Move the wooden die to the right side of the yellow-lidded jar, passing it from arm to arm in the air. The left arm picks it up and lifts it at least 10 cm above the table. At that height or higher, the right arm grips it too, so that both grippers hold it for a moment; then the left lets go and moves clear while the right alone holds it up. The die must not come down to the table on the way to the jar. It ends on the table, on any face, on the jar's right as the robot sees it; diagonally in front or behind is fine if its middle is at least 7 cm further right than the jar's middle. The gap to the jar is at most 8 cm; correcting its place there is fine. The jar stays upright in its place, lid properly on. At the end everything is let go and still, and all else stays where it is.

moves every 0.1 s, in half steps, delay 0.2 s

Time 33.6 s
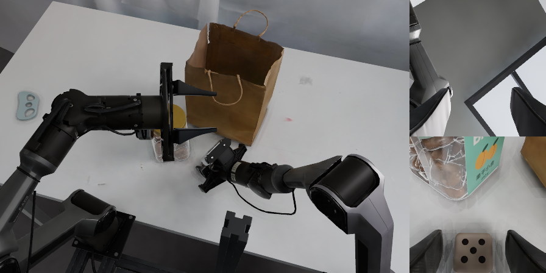C560 R504723361444561556569497572054 L505628342598516513499442582054

R557434452
R556442455
R537466471
R523486485
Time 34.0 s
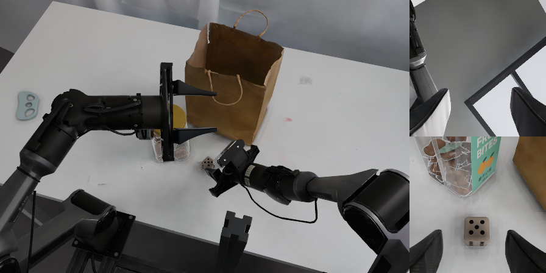C560 R511711354443560556569498572054 L505628342598516513499442582054

R513500494
R512502497
R510502497
R510500497
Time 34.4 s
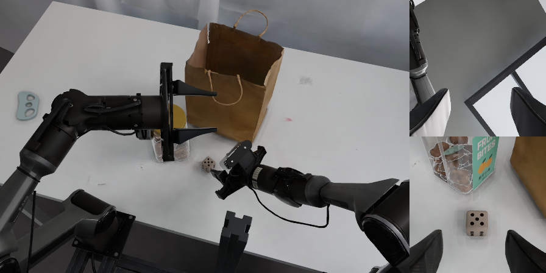C560 R513710352443560556569498572054 L505628342598516513499442582054

R508500498
R504500499
hold
hold
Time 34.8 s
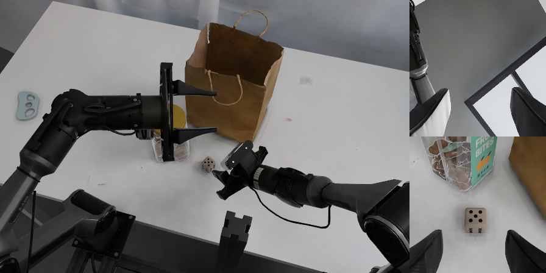C560 R514710352444561556569497572054 L505628342598516513499442582054

hold
hold
hold
hold
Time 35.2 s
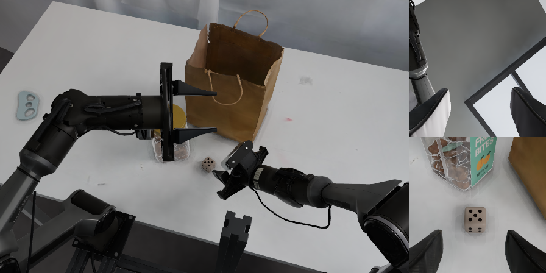C560 R514710352444561556569497572054 L505628342598516513499442582054

hold
hold
hold
hold
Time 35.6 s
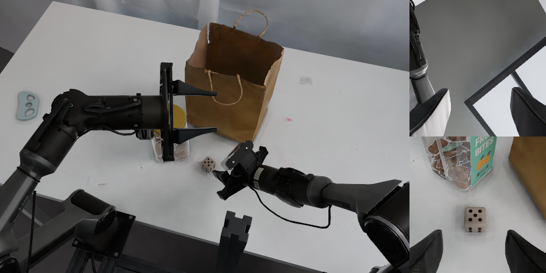C560 R514710352444561556569497572054 L505628342598516513499442582054

hold
hold
hold
